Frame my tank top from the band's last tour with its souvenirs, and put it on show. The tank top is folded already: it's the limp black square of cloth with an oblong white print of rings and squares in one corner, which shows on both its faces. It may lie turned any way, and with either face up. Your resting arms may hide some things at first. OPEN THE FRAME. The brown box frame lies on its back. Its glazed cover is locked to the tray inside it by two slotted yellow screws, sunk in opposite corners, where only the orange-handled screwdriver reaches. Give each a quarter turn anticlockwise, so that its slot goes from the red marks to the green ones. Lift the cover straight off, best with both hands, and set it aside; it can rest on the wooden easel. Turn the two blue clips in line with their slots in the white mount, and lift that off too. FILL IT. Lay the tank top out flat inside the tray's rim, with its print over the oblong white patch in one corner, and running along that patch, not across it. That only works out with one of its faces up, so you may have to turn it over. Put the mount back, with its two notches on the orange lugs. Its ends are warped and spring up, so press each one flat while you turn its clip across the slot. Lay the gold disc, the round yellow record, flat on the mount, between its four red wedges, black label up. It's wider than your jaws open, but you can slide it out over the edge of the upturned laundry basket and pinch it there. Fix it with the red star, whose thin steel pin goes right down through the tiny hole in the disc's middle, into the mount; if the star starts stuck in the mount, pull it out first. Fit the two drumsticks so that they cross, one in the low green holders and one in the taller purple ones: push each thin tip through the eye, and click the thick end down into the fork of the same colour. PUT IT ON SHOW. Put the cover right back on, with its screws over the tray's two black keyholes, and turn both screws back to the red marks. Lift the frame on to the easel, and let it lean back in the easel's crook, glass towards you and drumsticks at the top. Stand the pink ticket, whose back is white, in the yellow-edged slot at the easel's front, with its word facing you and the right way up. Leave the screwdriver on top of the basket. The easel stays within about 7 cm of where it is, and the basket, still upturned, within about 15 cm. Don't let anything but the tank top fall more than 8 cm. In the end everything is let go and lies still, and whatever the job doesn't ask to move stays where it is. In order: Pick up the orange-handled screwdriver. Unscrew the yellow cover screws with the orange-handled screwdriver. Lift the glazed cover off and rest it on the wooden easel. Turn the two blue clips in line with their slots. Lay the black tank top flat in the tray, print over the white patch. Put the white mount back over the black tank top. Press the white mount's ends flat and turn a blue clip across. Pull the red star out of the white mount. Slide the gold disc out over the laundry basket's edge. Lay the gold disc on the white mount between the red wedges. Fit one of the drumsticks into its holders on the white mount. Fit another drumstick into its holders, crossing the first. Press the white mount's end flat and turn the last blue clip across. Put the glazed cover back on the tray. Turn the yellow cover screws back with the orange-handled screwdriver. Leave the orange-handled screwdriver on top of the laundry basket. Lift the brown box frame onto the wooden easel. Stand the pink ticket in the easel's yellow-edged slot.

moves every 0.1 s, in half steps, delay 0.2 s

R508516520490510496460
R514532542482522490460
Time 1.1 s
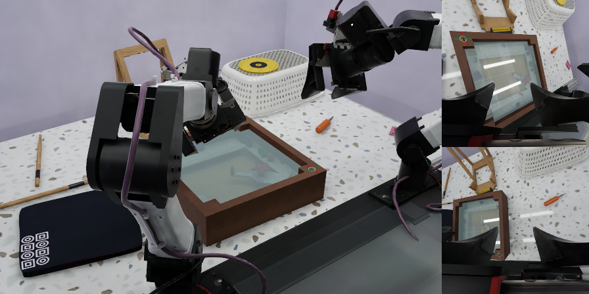C530 R554618510449557565586523546086 L496626476503559581586458528087

R524546564476534486466
R524552568472536484491
R522546564472534488495
R520536566474536492500
R516524566476536498500
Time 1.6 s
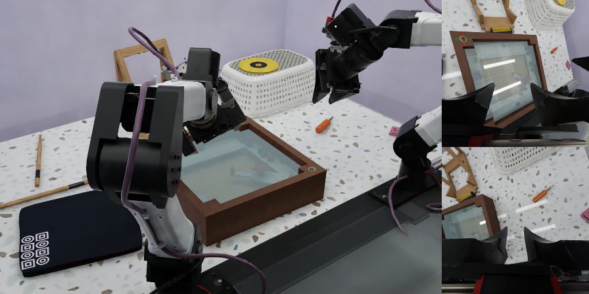C530 R560628521472571565596517523040 L496626476503559581586458528087

R512518570476538500500
R510516570478540502500
R510516570478542504500
R512518568478542504500
R516520566476544502500
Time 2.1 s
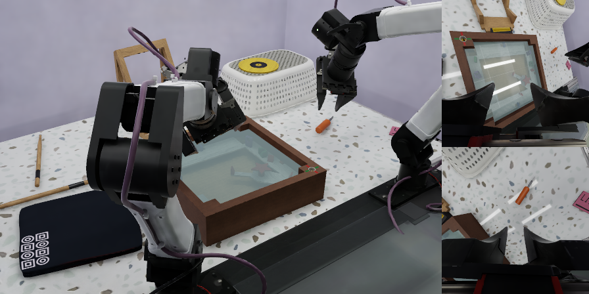C530 R566637532493583555599511496040 L496626476503559581586458528087

R516522564476544502500
R516522562474544502500
R518522558476544504500
R518518550478542504500
R514512538482534504500
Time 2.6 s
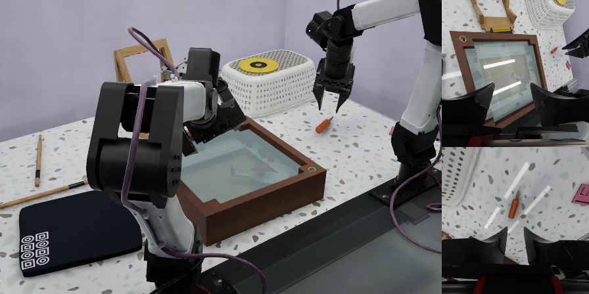C530 R570644545508591540594505468040 L496626476503559581586458528087

R508506532486526504500
R506502528490520502500
R506500526492516502500
R506498522494514502500
R506498520496512502500
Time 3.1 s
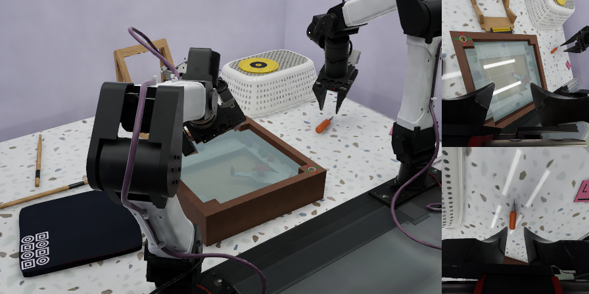C530 R572649552514595527587502450040 L496626476503559581586458528087

R504498520496512500500
R504498522496512500500
R504498522496510500500
R506496516496508500500
R504492510498506500500
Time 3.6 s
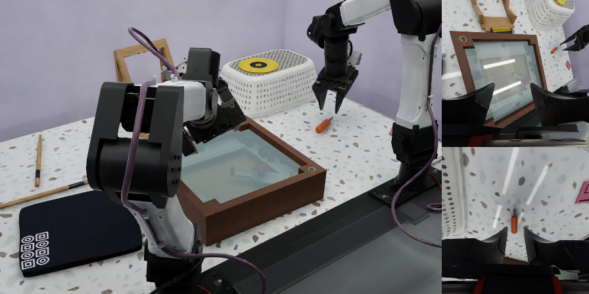C530 R573650556515596524584500445040 L496626476503559581586458528087

R502490506
R500490506
R500490506
R500490506
R500492504
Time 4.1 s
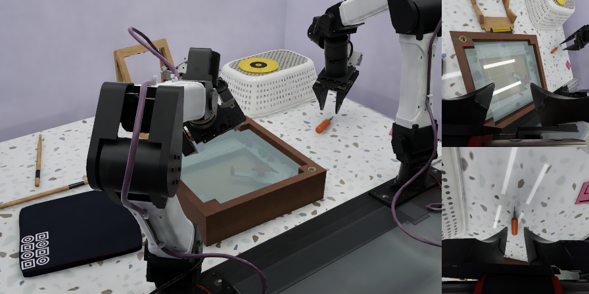C530 R574650556516596523583500444040 L496626476503559581586458528087

R502496502
hold
hold
hold
hold
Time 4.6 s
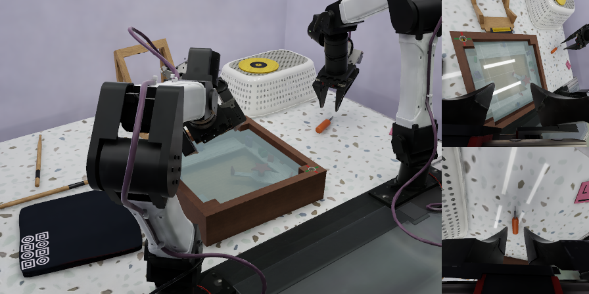C530 R574649557516596522582500443040 L496626476503559581586458528087

hold
R496526506502500502500
R492552510506502504500
R492564510506502504500
R494566504
R496554500502500502500
R498546498502500500500
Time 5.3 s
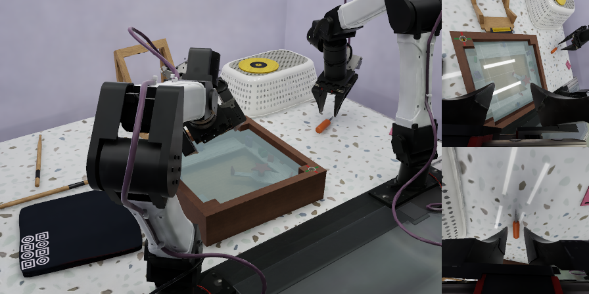C530 R573656557516596522582500442040 L496626476503559581586458528087

R500536496
R500528494
R500518496
R500514496
R500514494
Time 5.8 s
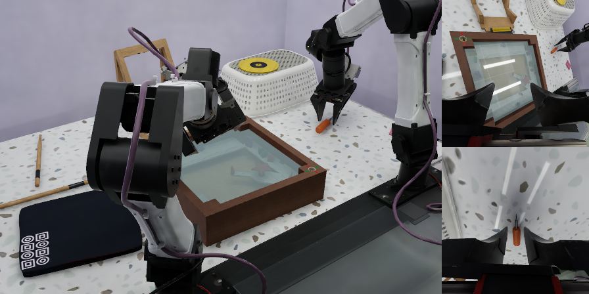C530 R573660558516596523581501442040 L496626476503559581586458528087

R502514492
R502512492500498500460
R502508496500498500460
R498502500500498500475
R498500502500498500481
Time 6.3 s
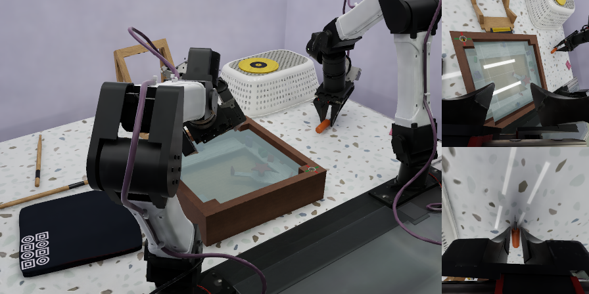C530 R573661557516596522581500442019 L496626476503559581586458528087

R498500502500498500481
R500500502500500500481
R504500492496500498490
R508502484492500498490
R508480484492500496490
R506456484494500498490
R502434492496500498490
R496412506504500502490
R494418514508500504490
R496434508508500504490
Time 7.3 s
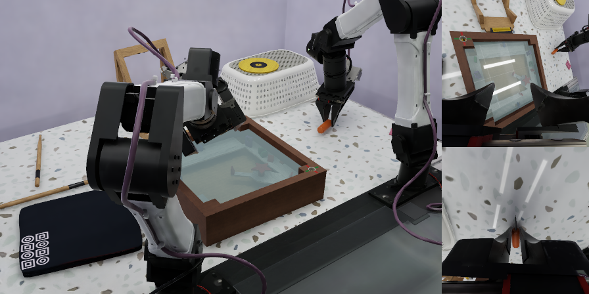C530 R574659556517597519581497442019 L496626476503559581586458528087

R502456498
R502466496
R500468498
R498468500
R498470502
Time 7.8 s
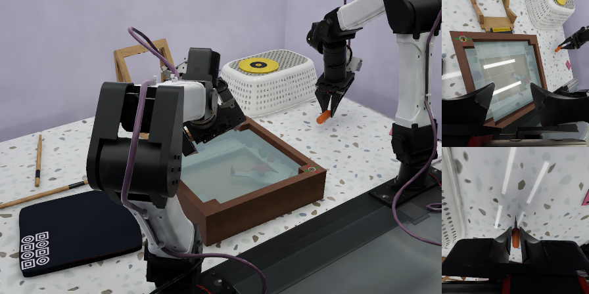C530 R573654557516596521581499442019 L496626476503559581586458528087

R498476504
R500488502
hold
R500504498
R498504500
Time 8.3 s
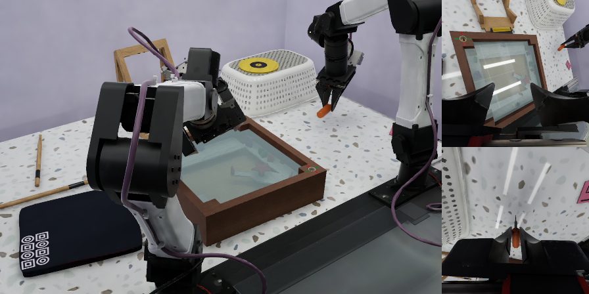C530 R573650557515596523581501442020 L496626476503559581586458528087

R498504500
R500504500
R500504500
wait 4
R478496480494492506490 L502500500498508508460
R456490460490484514490 L502500498496516516460
R440484442486478520490 L504498498496522524469
R426474430484472526490 L506490502496530530495
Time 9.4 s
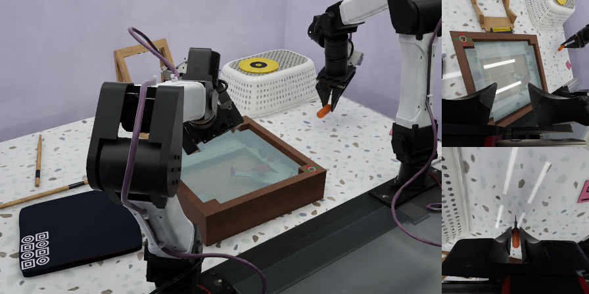C530 R572650556514596522582502442020 L496626476503559580587459527062

R426468424482468530490 L508480508498534534500
R440472432484472526490 L512474512500532530500
R440474430482470526490 L514474510502536530500
R436474426482468526490 L514478508500538532500
R442476430484470524490 L512478508500534530500
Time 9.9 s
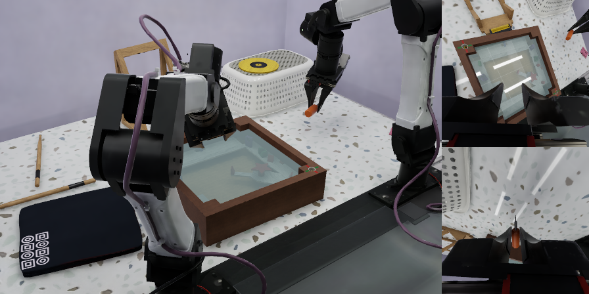C530 R560646547496599516588511454020 L495627476504563577595475516044

R438470428484468524490 L514476508500536530500
R436468428484468526490 L514476508500538532500
R444470434484472522490 L514478508500534528500
R438466434484472526490 L514476508502536528500
R434460434484470528490 L516478508502536528500
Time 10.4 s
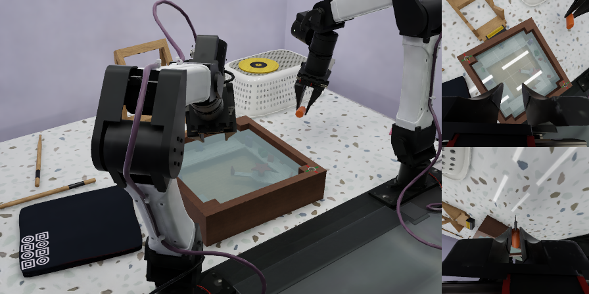C530 R549642535480598503593520469020 L496625477507566575600493496044

R438460442486474526490 L514478508502534526500
R434458436486470526490 L516476510502534526500
R432458434484470526490 L516476510502536526500
R440464438484472524490 L514476508502532524500
R436466434480472524490 L516476508502536524500
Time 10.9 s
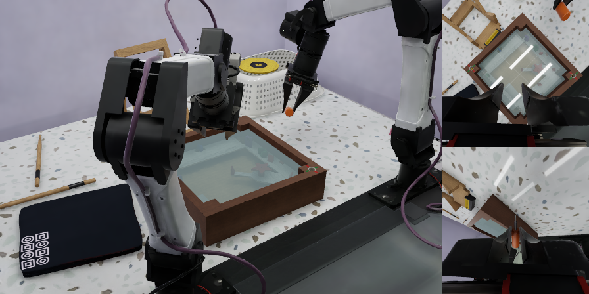C530 R539637526469595493594529480020 L497624478510568573598507481044

R436468432478470524490 L516476508502538526500
R442474438478472522490 L516478508502534524500
R438474432476470522490 L518478508502536524500
R436474430474470522490 L518478506502538524500
R440474436476472520490 L516478508504534522500
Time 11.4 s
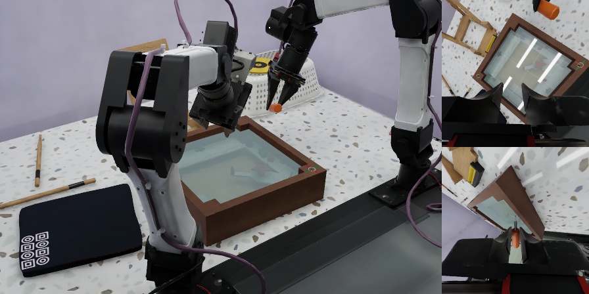C530 R527631516458588479591541493020 L498622479513571570590521462044

R438472432476470522490 L516476508504536522500
R438470428474470524490 L518476508504538524500
R444472434476472522490 L518476508504536522500
R438474432476470520490 L520476508504538524500
R436476436478472518490 L518478506504540524500
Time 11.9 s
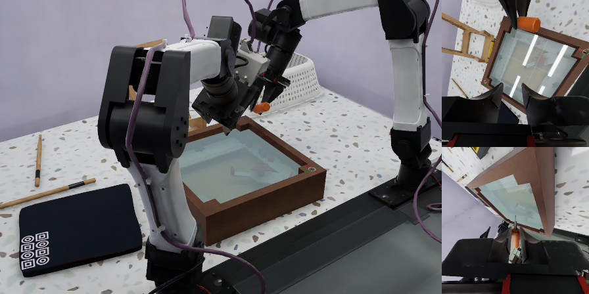C530 R518627507454581465587550502020 L499620480515572567579532448044

R444480446480476516490 L518478506504536520500
R466486458484482512490 L518478508504540522500
R486490474488490508490 L520476508504544524500
R494490484490494506490 L524474510504548528500
R494492486492494504490 L524474508506552528500
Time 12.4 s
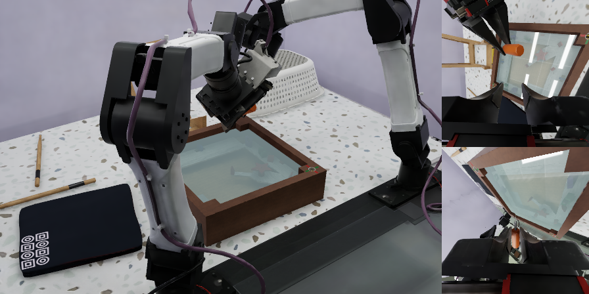C530 R508624498453574453582557508020 L500618481518574564561543433044

R494492488492494504490 L524476508506554530500
R494492488492494504490 L524478506506554530500
R496496488492496504490 L524476506506556528500
R498500490494496502490 L526476506506556528500
R500502492 L524476506506556528500
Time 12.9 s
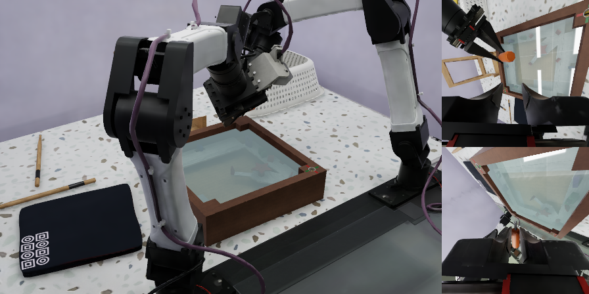C530 R508623498452572451580559508020 L502616483522577560532553421044

R500504494 L526476506506556528500
R502504498 L526478504506558526500
L526478504506558526500
L526478502508558524500
L526480502508558524500
